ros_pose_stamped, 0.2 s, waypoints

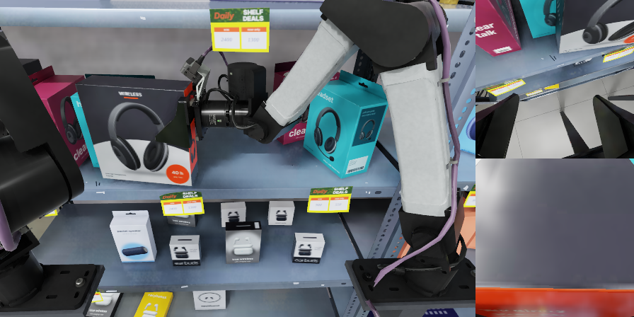R 292 131 145, 15 99 -5, 99 -15 -1, 63. L 170 341 201, 82 -26 -51, -30 -95 0, 86. Camera -256 -4 424, 84 -3 -55, -3 -100 1
right_pose: {position: {x: 0.2919, y: 0.1309, z: 0.1450}, orientation: {x: -0.549, y: -0.471, z: -0.521, w: 0.453}}
right_gripper: {position: 0.0631}
left_pose: {position: {x: 0.1696, y: 0.3415, z: 0.2006}, orientation: {x: 0.858, y: -0.131, z: 0.490, w: 0.077}}
left_gripper: {position: 0.0859}

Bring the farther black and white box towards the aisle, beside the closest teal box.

right_pose: {position: {x: 0.2896, y: 0.1305, z: 0.1367}, orientation: {x: -0.549, y: -0.482, z: -0.509, w: 0.455}}
right_gripper: {position: 0.0868}
left_pose: {position: {x: 0.1694, y: 0.3412, z: 0.2006}, orientation: {x: 0.858, y: -0.131, z: 0.490, w: 0.077}}
left_gripper: {position: 0.0870}
